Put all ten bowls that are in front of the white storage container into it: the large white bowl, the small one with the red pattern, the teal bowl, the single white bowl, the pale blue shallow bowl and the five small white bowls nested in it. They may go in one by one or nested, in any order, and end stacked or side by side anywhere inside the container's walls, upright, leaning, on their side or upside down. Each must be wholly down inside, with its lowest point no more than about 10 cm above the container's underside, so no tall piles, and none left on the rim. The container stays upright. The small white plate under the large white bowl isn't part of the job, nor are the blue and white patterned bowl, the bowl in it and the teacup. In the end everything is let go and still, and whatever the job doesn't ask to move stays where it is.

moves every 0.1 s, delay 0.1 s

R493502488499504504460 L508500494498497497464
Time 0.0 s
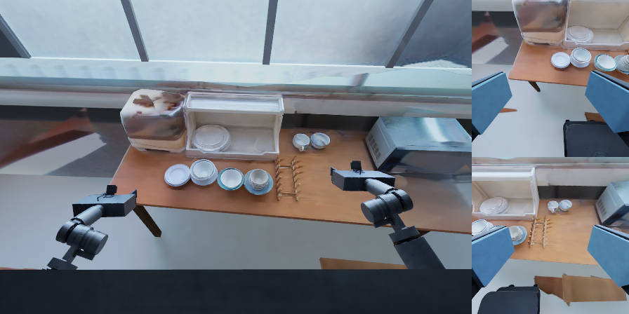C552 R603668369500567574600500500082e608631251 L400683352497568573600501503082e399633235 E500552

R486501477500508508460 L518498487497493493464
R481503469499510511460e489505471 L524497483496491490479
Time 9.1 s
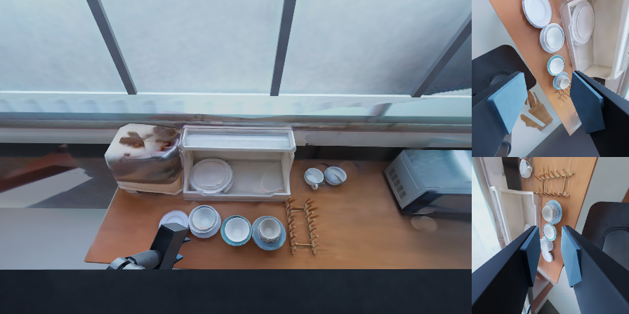C552 R554681277492575565508566425022e574597175 L463678303519589541538454580047e434627213 E500552

B519504499
B519504499
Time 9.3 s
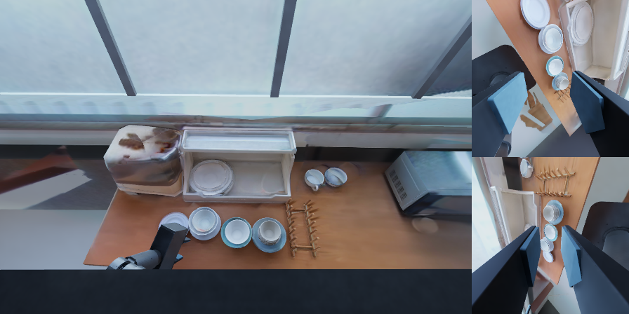C552 R554681277492575565508566425022e574597175 L463678303519589541538454580047e434627213 E500552

B519504499
B519504498
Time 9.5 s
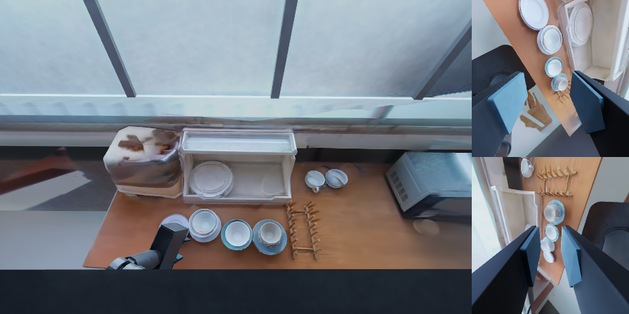C552 R554681277492575565508566425022e574597175 L463678303519589541538454580047e434627213 E500552

B519504499
B519503499
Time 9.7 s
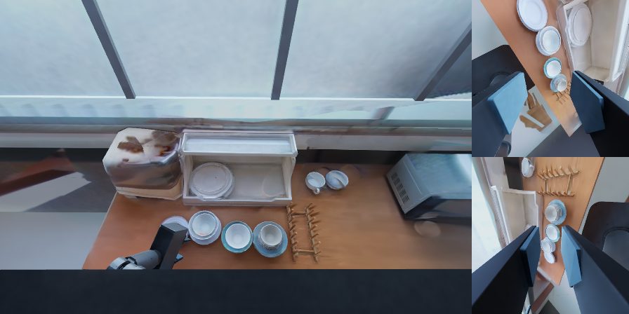C552 R554681277492575565508566425022e574597175 L463678303519589541538454580047e434627213 E500552

B519503499
B519504499
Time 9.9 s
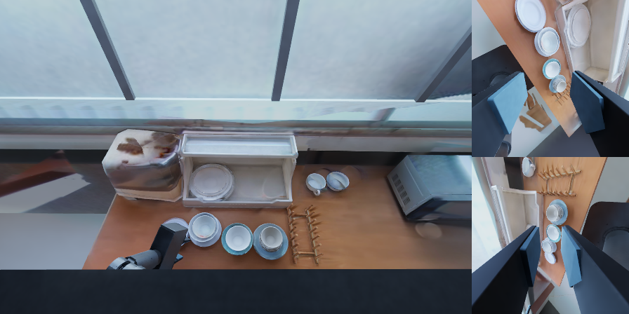C552 R554681277492575565508566425022e574597175 L463678303519589541538454580047e434627213 E500552

B519504498
B519504498
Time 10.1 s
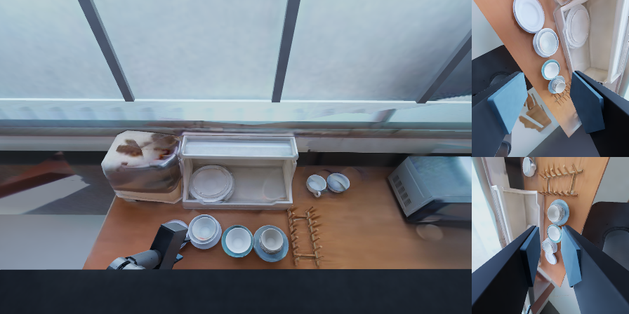C552 R554681277492575565508566425022e574597175 L463678303519589541538454580047e434627213 E500552

B519504499
B519504499
